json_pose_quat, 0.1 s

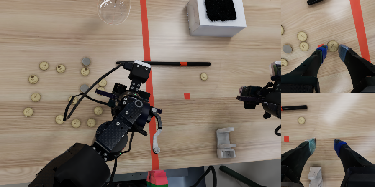R 287 -262 91, 49 -3 -87, -7 -100 -1, 34. L 292 73 36, 38 -13 -92, -33 -94 0, 23. Camera 151 201 701, 20 -24 -95, -6 -97 23
{"right": {"position": [0.287, -0.262, 0.091], "rotation": [0.006, 0.966, -0.034, 0.255], "gripper": 0.034}, "left": {"position": [0.292, 0.073, 0.036], "rotation": [0.034, 0.965, -0.163, 0.203], "gripper": 0.023}}

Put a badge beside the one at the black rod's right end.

{"right": {"rotation": [0.005, 0.966, -0.034, 0.255], "gripper": 0.033}, "left": {"position": [0.289, 0.035, 0.035], "rotation": [0.040, 0.958, -0.197, 0.206], "gripper": 0.012}}
